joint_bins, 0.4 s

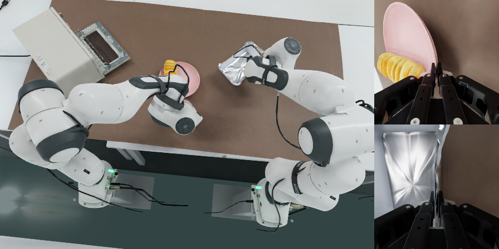R joints -25 0 38 -139 20 154 40, 528 -260 67, 23 21 -95, -63 -71 -31, 8. L joints -29 -3 -31 -144 69 139 -32, 367 60 51, 65 14 -75, -74 -10 -66, 6. Camera -145 -10 1166, 32 2 -95, 10 -99 1

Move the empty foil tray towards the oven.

130 144 128 142 114 116 97 20 129 135 127 129 136 126 120 0
